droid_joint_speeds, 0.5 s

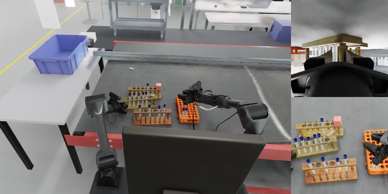R joints 10 83 -46 -71 -35 54, 378 -105 202, 66 69 -30, -73 69 0, 31. L joints 17 119 -57 75 -54 -34, 465 252 44, 68 -62 -39, 67 74 0, 29. Camera -548 135 927, 78 -2 -63, -2 -100 0

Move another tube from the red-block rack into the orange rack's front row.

[0.00, 0.00, 0.00, 0.00, 0.00, 0.00, 0.61, -0.02, 0.01, -0.02, -0.01, 0.01, -0.01, 0.66]
